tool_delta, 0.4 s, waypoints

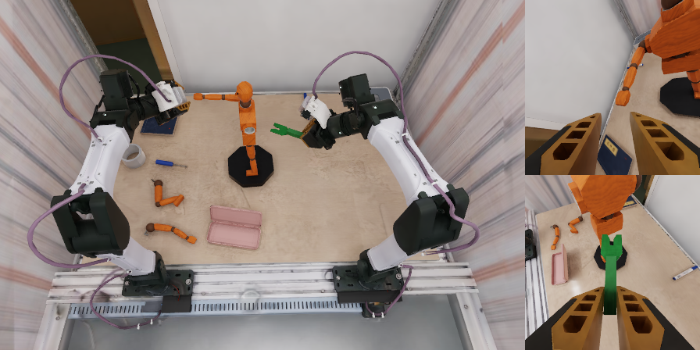R 117 673 510, -66 70 28, 41 2 91, 14. L -223 623 606, 67 34 65, 38 60 -70, 35. Camera 939, 0 87 50, 100 0 0

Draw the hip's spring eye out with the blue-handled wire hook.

R478532537521499486486 L467504477505475515499
